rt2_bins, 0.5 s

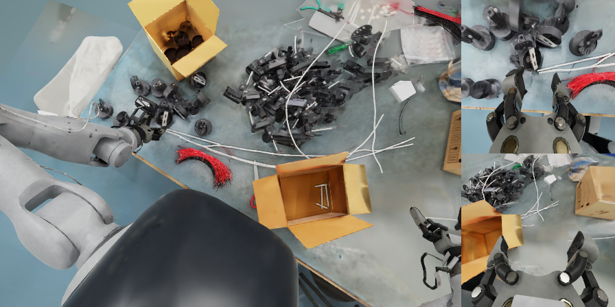R 460 -451 329, 75 30 -59, 39 -92 2, 121. L 293 383 94, 60 2 -80, 3 -100 -1, 51. Camera 194 7 1017, 16 10 -98, 53 -85 0

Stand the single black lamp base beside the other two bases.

0 128 128 128 128 128 128 0 161 68 129 130 128 132 149
